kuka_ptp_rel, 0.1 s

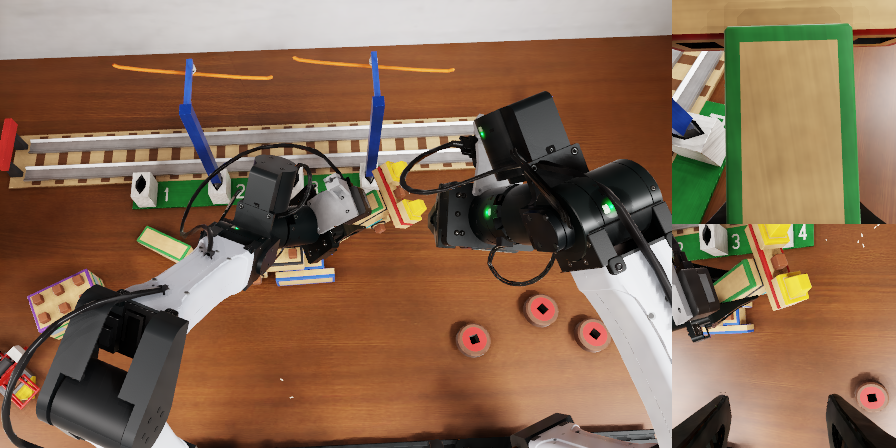R joints 22 81 95 -81 -6 26, 270 -124 292, 33 25 -91, -2 -96 -28, 48. L joints -24 103 54 4 35 36, 357 -16 99, 29 -77 -57, -95 -30 -7, 31. Camera 29 22 899, 37 -1 -93, -4 -100 0

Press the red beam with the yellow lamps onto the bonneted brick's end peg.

R: PTP_REL {A1 -2.67, A2 -0.78, A3 -1.56, A4 0.82, A5 0.05, A6 0.01}
R: GRIP(48.4)
L: PTP_REL {A1 -0.65, A2 0.56, A3 2.35, A4 -4.14, A5 -1.69, A6 0.96}
L: GRIP(0.0)
